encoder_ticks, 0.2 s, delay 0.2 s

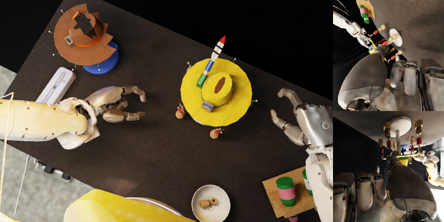R joints 73 -53 -5 78 -90 -28 16, 555 -149 182, 30 67 -68, -88 -8 -47, 38, tips -45 -70 196, -43 -119 200, -22 -78 100, -2 -81 93, 16 -87 81. L joints 109 -63 -66 113 -29 -40 12, 390 192 122, 19 -81 -56, 85 42 -32, 37, tips -46 72 192, -44 122 197, -20 79 100, 0 81 94, 18 85 83. Camera 246 37 955, 20 10 -98, 45 -90 0
2883,1441,1992,2935,1022,1731,2229,38,-45,-70,196,-43,-119,200,-22,-78,100,-2,-81,93,16,-87,81,3285,1335,1300,3333,1716,1589,2180,37,-46,72,192,-44,122,197,-20,79,100,0,81,94,18,85,83

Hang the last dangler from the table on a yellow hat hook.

done
